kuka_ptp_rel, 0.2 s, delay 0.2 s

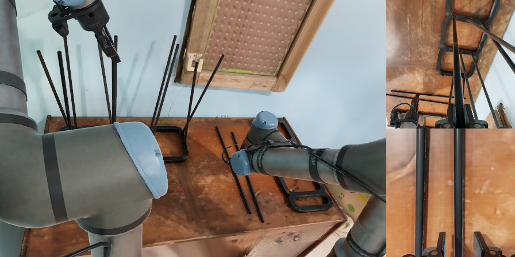R joints -73 -104 -124 -41 89 195, 490 -305 38, 0 0 -100, -3 100 0, 34. L joints -78 -105 -58 -109 63 272, 617 186 461, 8 -42 -91, 98 18 0, 12. Camera -110 198 920, 67 -28 -69, -20 -96 20

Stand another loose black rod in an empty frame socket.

R: PTP_REL {A1 0.01, A2 -0.42, A3 -0.15, A4 0.58, A5 -0.02, A6 0.01}
R: GRIP(34.2)
L: PTP_REL {A1 0.00, A2 0.01, A3 -0.06, A4 0.05, A5 0.00, A6 0.00}
L: GRIP(0.0)
